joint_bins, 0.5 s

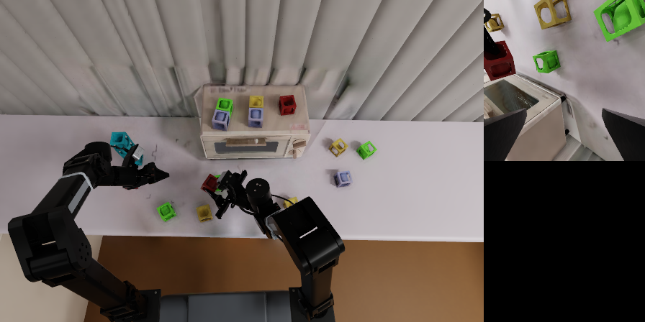R joints 27 112 35 60 -33 -3, 339 41 139, 45 85 -28, -86 49 13, 44. L joints 12 106 69 -45 44 12, 364 212 151, 23 -66 -71, 9 74 -66, 84. Camera 56 -47 960, 41 -1 -91, -1 -100 0

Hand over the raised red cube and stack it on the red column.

128 128 128 128 128 128 75 106 152 125 126 185 124 255
